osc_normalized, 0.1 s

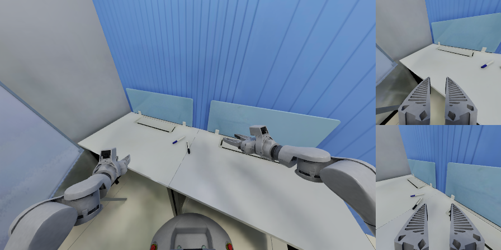R 520 -231 230, 82 34 -46, 38 -92 0, 75. L 437 382 162, 79 28 -54, 25 -96 -12, 49. Base. Camera 54 23 664, 81 -1 -59, -1 -100 0

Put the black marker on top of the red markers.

[0.000, 0.000, 0.000, 0.000, 0.000, 0.000, -0.27, 0.062, -0.088, -0.015, -0.017, -0.005, -0.021, 0.17, 0.000, 0.000, 0.000]
